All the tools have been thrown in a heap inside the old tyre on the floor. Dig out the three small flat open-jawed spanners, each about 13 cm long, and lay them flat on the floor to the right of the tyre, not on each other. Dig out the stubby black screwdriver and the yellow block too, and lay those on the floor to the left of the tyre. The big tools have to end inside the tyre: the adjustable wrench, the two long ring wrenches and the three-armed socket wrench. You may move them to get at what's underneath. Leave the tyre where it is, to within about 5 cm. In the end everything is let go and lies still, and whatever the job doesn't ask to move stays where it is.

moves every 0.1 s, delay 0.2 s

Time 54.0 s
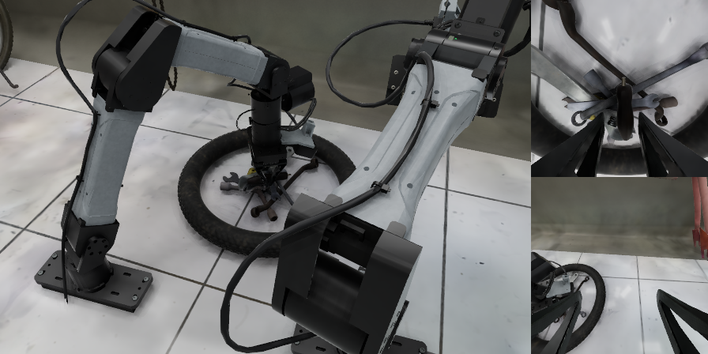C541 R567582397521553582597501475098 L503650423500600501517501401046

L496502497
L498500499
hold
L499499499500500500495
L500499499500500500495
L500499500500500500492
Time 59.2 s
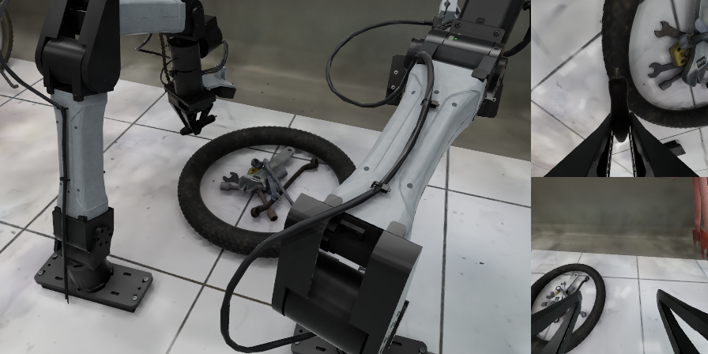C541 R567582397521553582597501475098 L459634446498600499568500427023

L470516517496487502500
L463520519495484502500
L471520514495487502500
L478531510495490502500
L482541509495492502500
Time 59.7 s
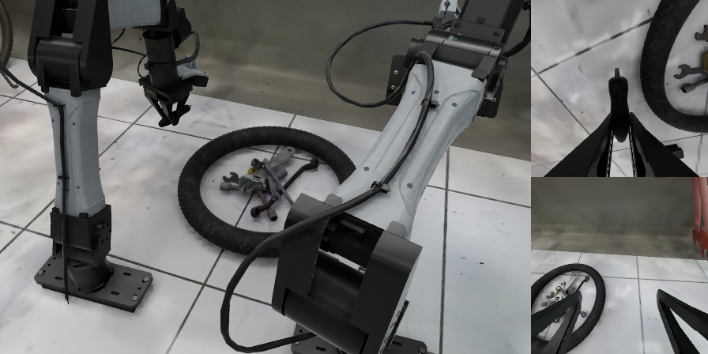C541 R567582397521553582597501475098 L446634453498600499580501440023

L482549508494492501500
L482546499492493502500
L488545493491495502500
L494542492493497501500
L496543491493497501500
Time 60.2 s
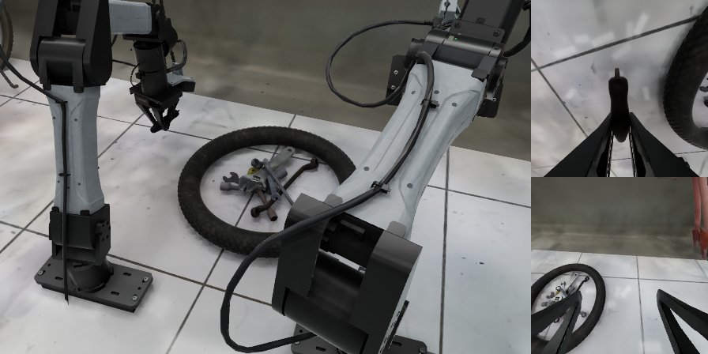C541 R567582397521553582597501475098 L442643458498600500584502446023

L495541489492498502500
L495538489492498502500
L495535489492498501500
L495533489492498501500
L495533489493498501500
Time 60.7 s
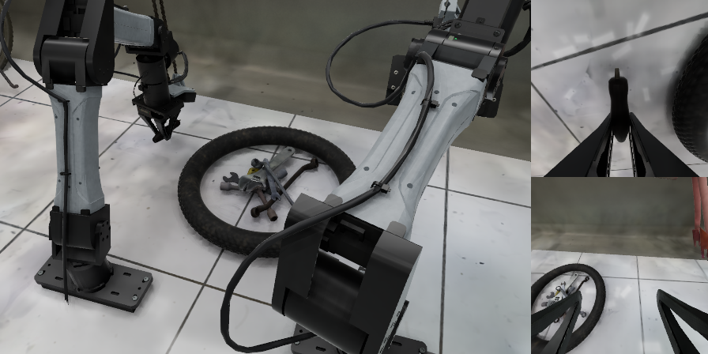C541 R567582397521553582597501475098 L442650458498600500584502446023

L495533489493498501500
L495532488492498502500
L495529488492498502500
L495527489493498501500
L495525489493498501500
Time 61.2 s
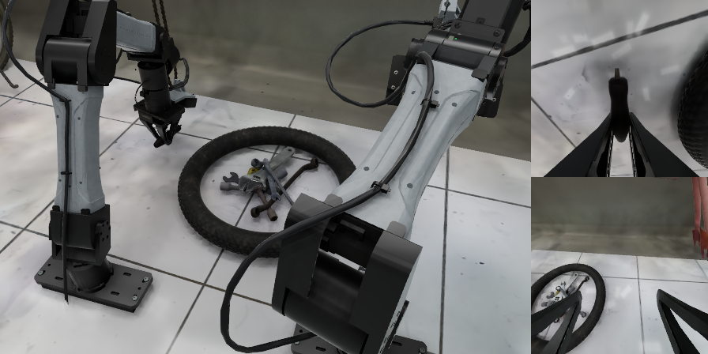C541 R567582397521553582597501475098 L442653458498600500584502446023

L495524489493498501500
L495523488493498501500
L495523488493498501500
L496520490494498501500
L498511495497499501500
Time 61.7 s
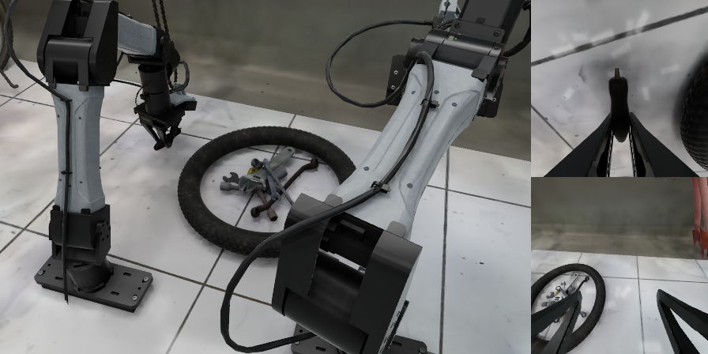C541 R567583397521553582597501475098 L441656457497600497584500446023

L500503499
hold
hold
R494507502497497501500 L500500500500500500514
R488514503493495502500 L500500500500500500514
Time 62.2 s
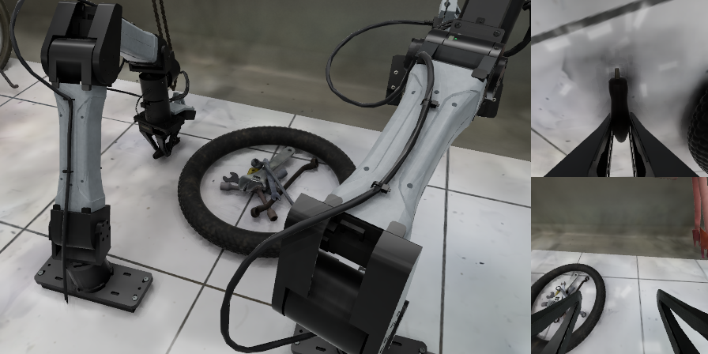C541 R567583397521553582597501475098 L441659455497600494585499448023

R480523505488491502488 L500489500500500500508
R476529508485489501488 L500477500
R484521507488491500494 L500476502
R486520506489492498492 L501463510506500499500
R484521506488491498492 L500451511507500498500
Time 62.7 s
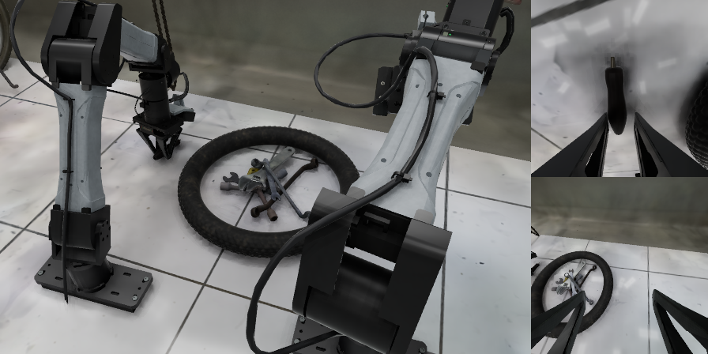C541 R559592399508566574599504486087 L440658453496599490585498448036

R482518505489490498500 L500447512508500498500
R482521506488490497491 L494443515511500497500
R481521507488489497491 L487443514510500497500
R483518506489490497500 L485449511508501498500
R484519506489490496492 L479454512509502498500
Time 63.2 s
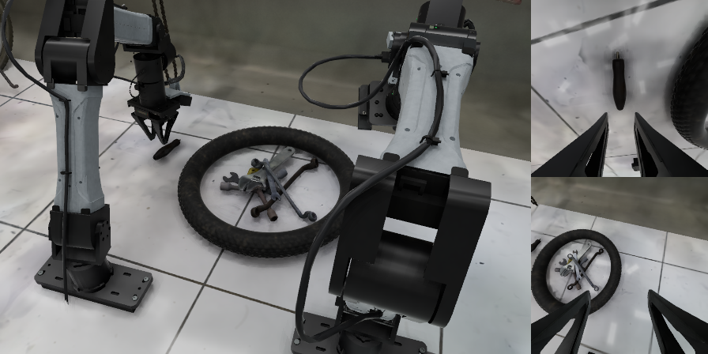C541 R550603401498579561600504499071 L438645454497599490586498450036

R482520507488489495492 L473457510509504498500
R483517507490490496500 L473461509508504498500
R482519509489489495491 L484468508508504498500
R480520510488488495491 L496475507507505498500
R484515509491490495500 L502479505506505498500
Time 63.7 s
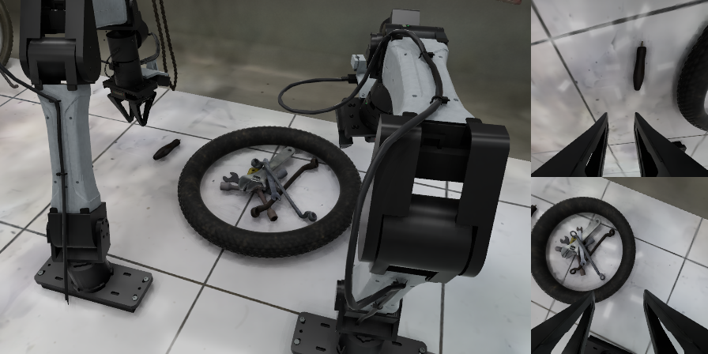C541 R542614402491590544599504512059 L427636456498600494587499452036

R484516509490490494492 L503479505506504498500
R481517510489488494492 L503480505506503498500
R484514510491490495500 L503480505506503498500
R484517510491489494491 L502483504505502499500
R481518511490488493491 L502488502504502499500
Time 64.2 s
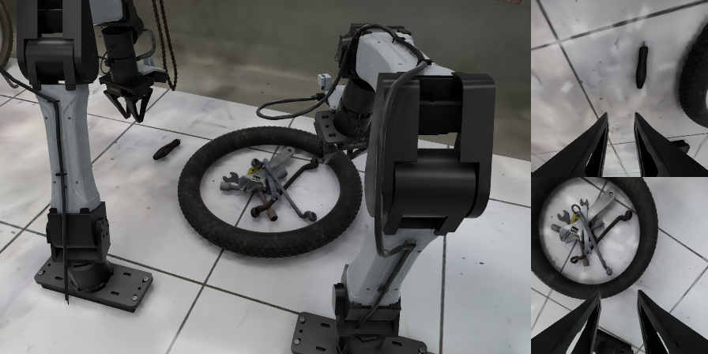C541 R532625404489597523596504526048 L427633457498600496586499449036

R483515511492489494500 L501495500
R483520510492489494492 L501500500
R483520511493489493492 L501502499
R481522512492488493500 L500502499
R484523511494490495500 L500502499
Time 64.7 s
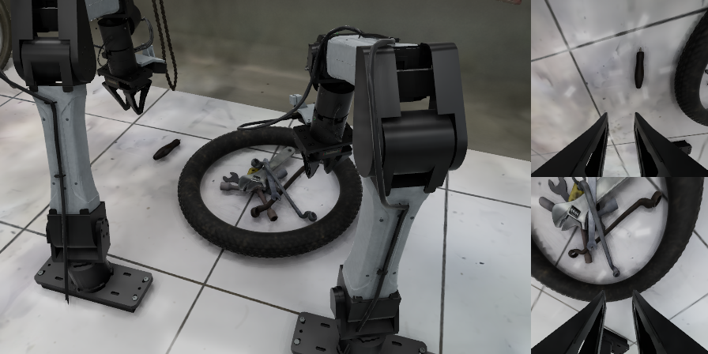C541 R525634406493600507592503539033 L428630457499600500585500447036

R489519510498493496500 L500502499
R492514510500494497500 L500502499
R493512509501495498500 L500502499
R494512507500495498500 L500502499
R495511506500495498500 L500502499
